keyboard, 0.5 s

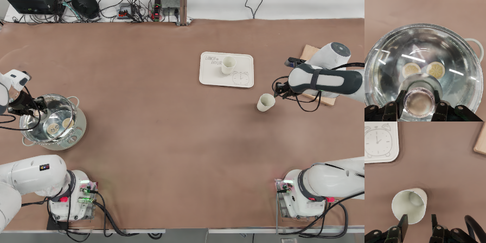R 463 925 482, -16 99 2, 98 16 -9, 36. L -626 859 369, -1 100 0, 94 1 34, 42. Camera 1068, -1 93 36, 100 1 0

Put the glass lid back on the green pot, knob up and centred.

R> f31 w4 x1 L> a1 f14 w4 x22
